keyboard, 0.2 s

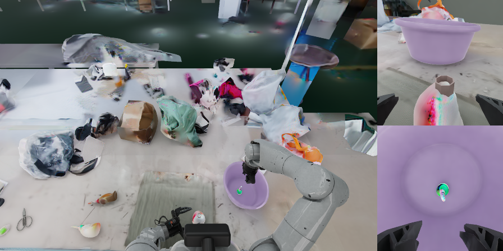R 303 977 502, 0 100 0, 2 0 -100, 44. L 23 1088 332, 86 22 46, 48 -1 -88, 78. Camera 1174, 0 74 67, 100 0 0

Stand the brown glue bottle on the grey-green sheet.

L> a8 r29 s5
